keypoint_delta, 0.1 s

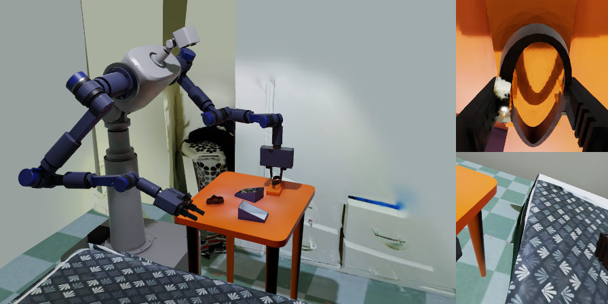R -111 745 1378, 88 37 -31, -22 -27 -94, 82. L 225 798 1831, 1 100 -2, 95 -2 -31, 36. Camera 858, 0 34 94, 100 0 0

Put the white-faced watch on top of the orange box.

R500499498501499500501499500 L500511501495499502506499498
